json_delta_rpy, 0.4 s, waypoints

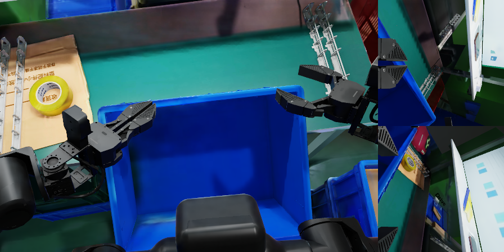R 400 -200 384, 61 73 -31, 65 -69 -32, 108. L 357 112 374, 65 -66 -37, -66 -74 16, 7. Camera 37 37 1091, 35 -2 -94, -9 -100 -2

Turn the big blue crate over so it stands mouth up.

{"right": {"position": {"x": 1.9, "y": -2.5, "z": 2.4}, "rotation": {"roll": 0.0, "pitch": -0.4, "yaw": -0.3}}, "left": {"position": {"x": -22.2, "y": -50.2, "z": -17.5}, "rotation": {"roll": 5.1, "pitch": -2.3, "yaw": -0.5}, "grip": 0.00}}
